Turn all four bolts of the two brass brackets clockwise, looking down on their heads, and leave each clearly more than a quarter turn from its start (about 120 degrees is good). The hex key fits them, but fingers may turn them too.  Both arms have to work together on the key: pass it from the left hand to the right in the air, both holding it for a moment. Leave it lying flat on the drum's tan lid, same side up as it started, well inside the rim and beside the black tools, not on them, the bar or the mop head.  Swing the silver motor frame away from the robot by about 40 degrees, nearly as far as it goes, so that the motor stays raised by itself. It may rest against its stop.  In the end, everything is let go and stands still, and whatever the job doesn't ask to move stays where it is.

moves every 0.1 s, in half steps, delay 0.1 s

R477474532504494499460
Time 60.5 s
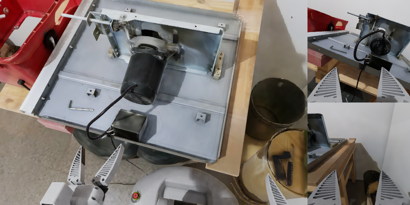C563 R573663273516536592599501483118e526622117 L447661297517533593595470493119e433623133

R456448563510486498460
R447432579514484500460
R443432581514484500460
R443430581514484498460
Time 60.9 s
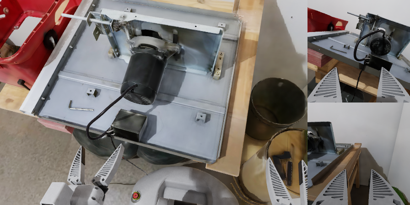C563 R565654284508530595600502491055e531634123 L447661297517533593595470493119e433623133

R445428581514482498460
R445430579514484498472
R437432578514484498491
R447444568510490498500
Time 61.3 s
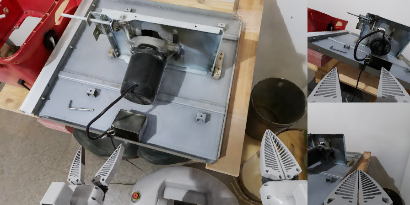C563 R553641300497522598600502503000e538651140 L447661297517533593595470493119e433623133

R455454557508496499500
R458460550506498497500
R458464548504500497500
R458462548502504498500
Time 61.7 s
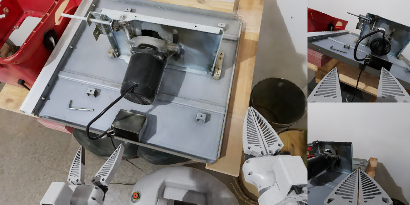C563 R542633311493518598600501507000e540660158 L447661297517533593595470493119e433623133

R456462548500506500500
R477474531
R475474531502504500500
R460476538500506500500
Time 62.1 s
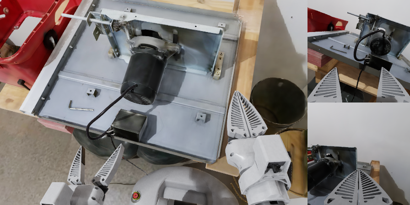C563 R535627318496518598600501504000e538663173 L447661297517533593595470493119e433623133

R449468546500506500500
R473476529
R470476528502504500500
R458476536
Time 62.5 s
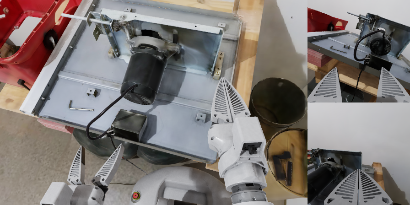C563 R527623325500518598600500500000e530662186 L447661297517533593595470493119e433623133

R447472544500504500500
R468480528
R469480530500504500500
R460478540500506500500
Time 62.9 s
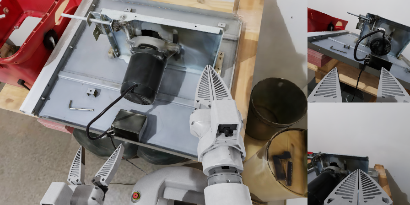C563 R519619332502518598600500498000e523659194 L447661297517533593595470493119e433623133

R455474543500506500500
R467478544
R477486545
R489490541
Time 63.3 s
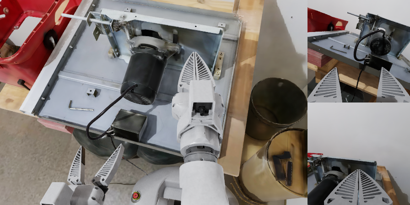C563 R511616340505518598600500495000e517654200 L447661297517533593595470493119e433623133

R494492525
R496496521
R500500520
R500500520e513502518
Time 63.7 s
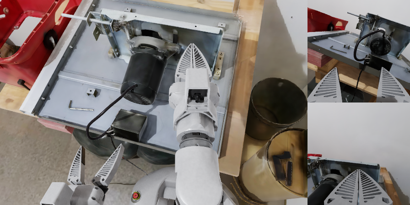C563 R511616345506518598600500494000e516653204 L447661297517533593595470493119e433623133

R499498518e516502520
R507498515
R504498513
R502500514
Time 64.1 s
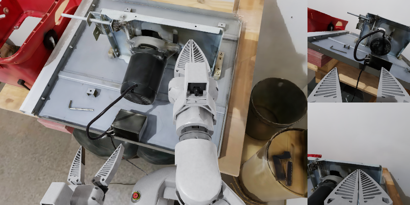C563 R510616348505518598600500494000e517653207 L447661297517533593595470493119e433623133

R500500514
R500498512
R501498506e514504512
R498496502e514504508
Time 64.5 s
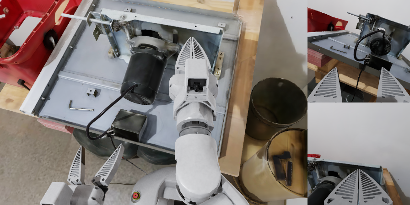C563 R510617350505518598600500495000e518652208 L447661297517533593595470493119e433623133

R507496503
R504496501
R504498501
R502498502
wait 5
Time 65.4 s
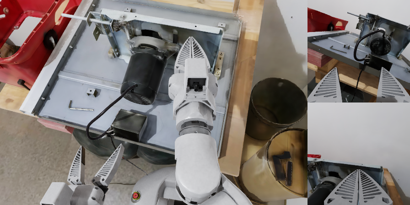C563 R510616350505518598600500495000e519653209 L447661297517533593595470493119e433623133

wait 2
R505502503
R505502507
R504502509
R501502506
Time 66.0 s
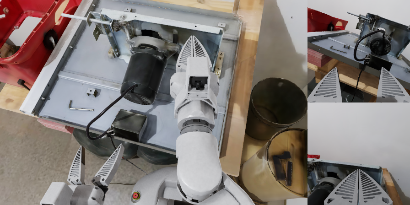C563 R512616351506518598600500494000e520653210 L447661297517533593595470493119e433623133

R501502506e518506511
R501502508e521506513
R510500510
R505500507
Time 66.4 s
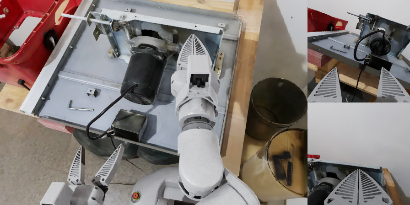C563 R512617353505518598600500494000e522653212 L447661297517533593595470493119e433623133

R503502506
R503502508
R504502509e521504513
R501500506e522504512
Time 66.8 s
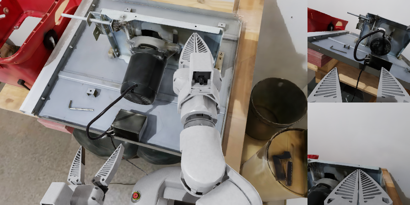C563 R513617354505518598600500494000e523653213 L447661297517533593595470493119e433623133

R507500507
R506502509
R506502509
R501500506
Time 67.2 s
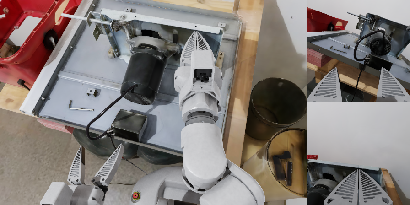C563 R514618356506518598600500494000e526654215 L447661297517533593595470493119e433623133

R501502506e520504509
R503502508e524504512
R512500510
R505500505
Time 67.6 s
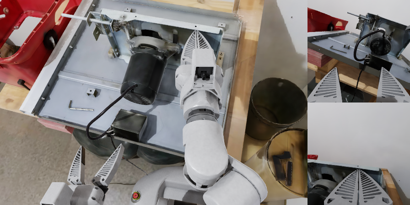C563 R515618357505518598600500494000e529654217 L447661297517533593595470493119e433623133

R501500506
R501500506
R501500508
R499498508
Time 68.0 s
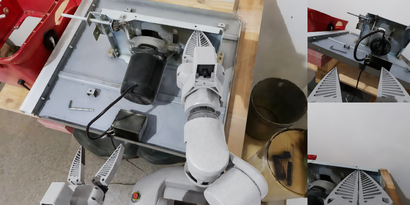C563 R515618358506518598600500494000e529654218 L447661297517533593595470493119e433623133

R499498508e516500509
R499498506e516500509
R507498507
R505496507
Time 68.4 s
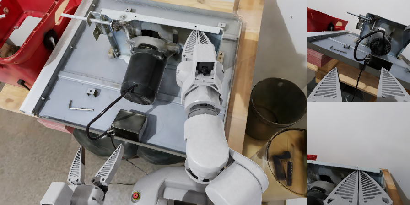C563 R515618360505518598600500495000e531653219 L447661297517533593595470493119e433623133

R500500500
R500500500
hold
R500500498
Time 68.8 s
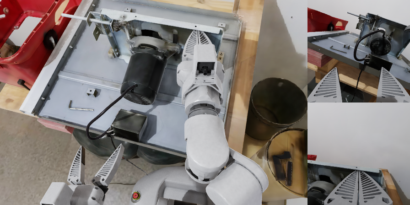C563 R515618360505518598600500494000e531654219 L447661297517533593595470493119e433623133

hold
R499500496
R499500494
R499500494
R497500496
hold
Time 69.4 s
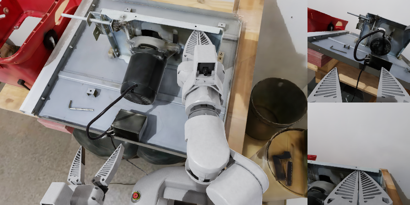C563 R515618360505518598600500494000e532654219 L447661297517533593595470493119e433623133

hold
R498500498
hold
R498500500
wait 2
R498500502
hold
R498498502
hold
R498498502
R499498504
R501498506
R501498506
R501498508
R501498508
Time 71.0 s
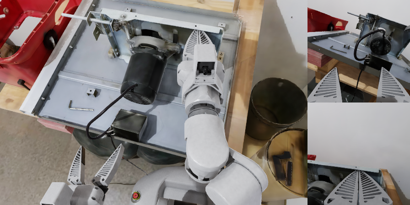C563 R516618360506518598600500494000e532654219 L447661297517533593595470493119e433623133

R501496508
R501496508
R501498508
R501498508
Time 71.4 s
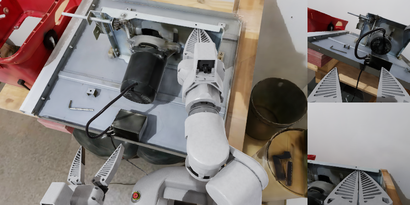C563 R516618361506518598600500494000e532653220 L447661297517533593595470493119e433623133

R502496510e510496512
R502496510e510496512
R502496510
R501498508
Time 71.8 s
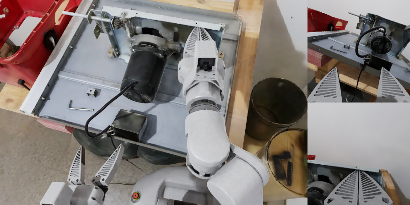C563 R516618362506518598600500494000e533653221 L447661297517533593595470493119e433623133

R502498510
R502498510
R502498510
R502498510
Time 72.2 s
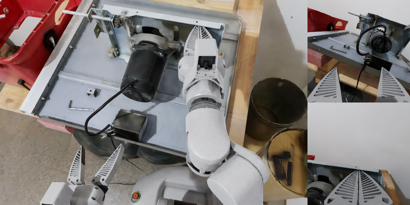C563 R516618363506518598600500494000e533653222 L447661297517533593595470493119e433623133

R502498510
R501498508
R501498508
R502498510
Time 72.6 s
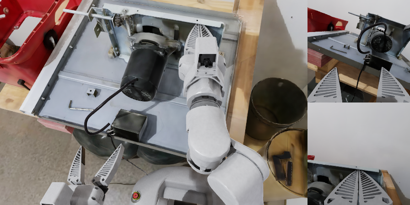C563 R517618364506518598600500494000e533652223 L447661297517533593595470493119e433623133

R502498510
R502498510498498502500
R502498510
R502498510496500501500
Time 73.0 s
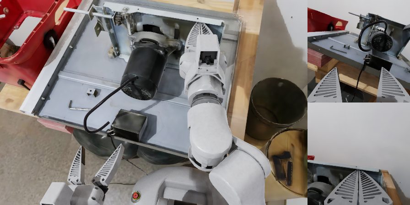C563 R517618365505518598600500494000e533652224 L447661297517533593595470493119e433623133

R502498510
R501498508496500501500
R501498508
R501498508496500503500
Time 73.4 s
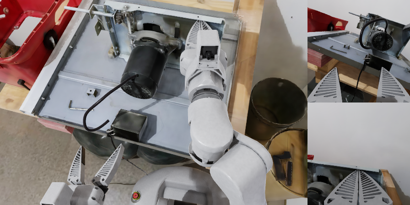C563 R517618366506521598600500494000e532650226 L447661297517533593595470493119e433623133

R502498510
R502498510496498503500e503488518
R501498508494498503500e505488519
R501498508
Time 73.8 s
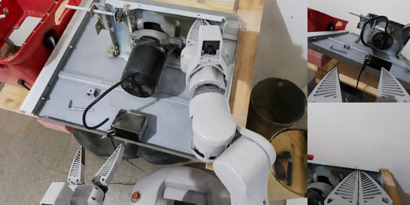C563 R518618368505523597600502494000e532648228 L447661297517533593595470493119e433623133

R504498509496500501500
R504500509
R502500510496500501500
R502500510
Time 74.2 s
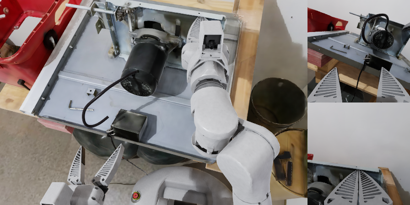C563 R518618369505525597600502495000e531646231 L447661297517533593595470493119e433623133

R502500510496500501500
R504500509494500503500
R501500508494500503500
R501500508
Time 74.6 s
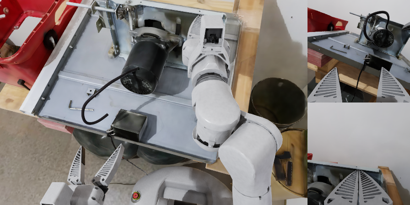C563 R519618370505528596600503494000e530644233 L447661297517533593595470493119e433623133

R504500509496500501500e503486518
R504500509494500501500
R504500509494500501500
R502500510
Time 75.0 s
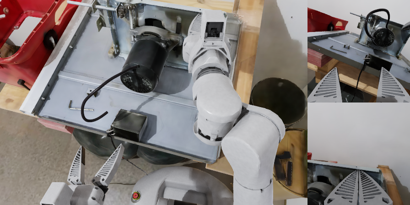C563 R519618372505531595600503494000e529641235 L447661297517533593595470493119e433623133

R502500510496500503500
R504500511494500503500
R504502511494500503500
R504502509494500501500
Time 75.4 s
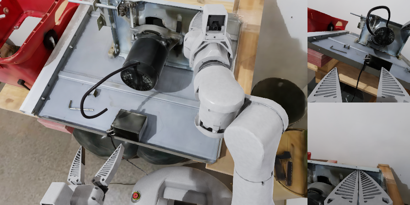C563 R520618374504534594600504494000e528638238 L447661297517533593595470493119e433623133

R504502509
R504502509494500501500e507484517
R504502509494500503500e505482519
R504502511494498501500
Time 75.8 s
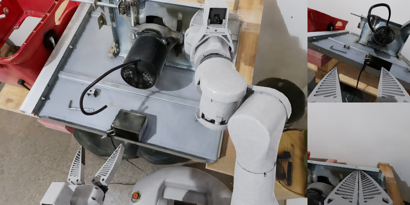C563 R520618375504537593600505494000e528635241 L447661297517533593595470493119e433623133

R504502511494498501500
R504502511494500501500
R504502509
R504502509496500503500
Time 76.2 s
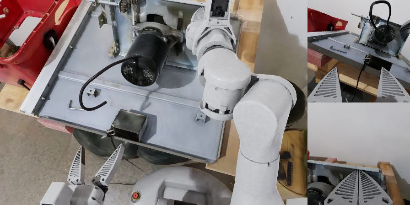C563 R521618377503541591600505494000e528632243 L447661297517533593595470493119e433623133

R504504511
R504504511
R504504513
R504504513
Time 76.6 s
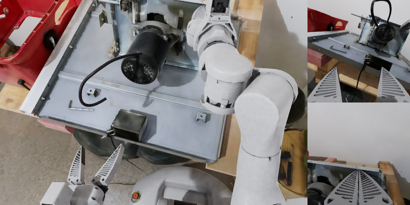C563 R521618379503542591600506494000e528631245 L447661297517533593595470493119e433623133

R504504513
R504506513
R504506513
R506506511e520498511
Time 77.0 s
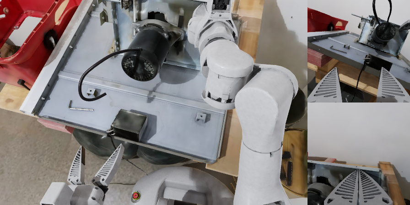C563 R522619381503542591600507494000e529630246 L447661297517533593595470493119e433623133

R503504508e520498509
R506504509
R506506511
R506504509
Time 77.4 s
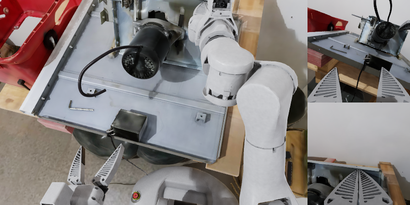C563 R522619383503542591600507494000e532630247 L447661297517533593595470493119e433623133

R503504504
R502502502
R502502502
R502502502
R502502502
R502502502
R502502502
R502502502
R503504508
